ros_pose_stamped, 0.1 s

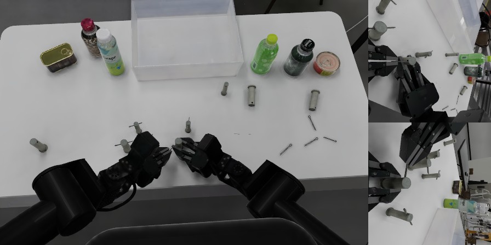R 403 23 25, 52 74 -43, 82 -57 0, 19. L 369 63 61, 54 -55 -64, -71 -70 0, 3. Camera 143 11 846, 38 0 -93, 1 -100 0
right_pose: {position: {x: 0.4030, y: 0.0233, z: 0.0249}, orientation: {x: -0.749, y: -0.390, z: -0.475, w: 0.248}}
right_gripper: {position: 0.0195}
left_pose: {position: {x: 0.3686, y: 0.0627, z: 0.0611}, orientation: {x: 0.835, y: -0.351, z: 0.390, w: 0.164}}
left_gripper: {position: 0.0032}

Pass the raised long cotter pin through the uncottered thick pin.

right_pose: {position: {x: 0.4028, y: 0.0234, z: 0.0249}, orientation: {x: -0.748, y: -0.390, z: -0.476, w: 0.248}}
right_gripper: {position: 0.0000}
left_pose: {position: {x: 0.3742, y: 0.0582, z: 0.0612}, orientation: {x: 0.835, y: -0.351, z: 0.391, w: 0.163}}
left_gripper: {position: 0.0000}
